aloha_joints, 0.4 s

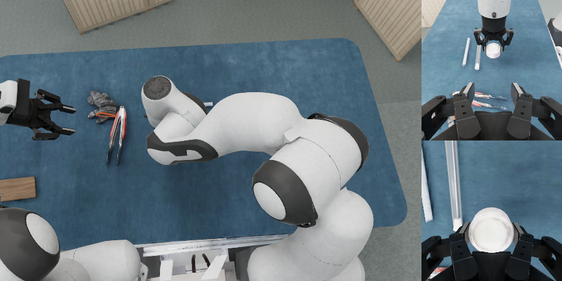R joints -3 19 42 -129 -21 144 93, 416 97 102, 1 3 -100, -99 -11 -1, 56. L joints 14 -12 21 -136 -35 99 87, 389 347 287, 9 -70 -71, -99 -11 -1, 52. Camera 15 -27 1162, 34 -1 -94, -1 -100 1
[0.237, -0.215, 0.372, -2.379, -0.616, 1.735, 1.513, 0.61, -0.046, 0.339, 0.725, -2.260, -0.358, 2.513, 1.618, 0.66]

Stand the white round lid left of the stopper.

[0.237, -0.215, 0.372, -2.379, -0.616, 1.735, 1.513, 0.61, 0.106, 0.523, 0.655, -1.981, -0.444, 2.357, 1.699, 0.19]
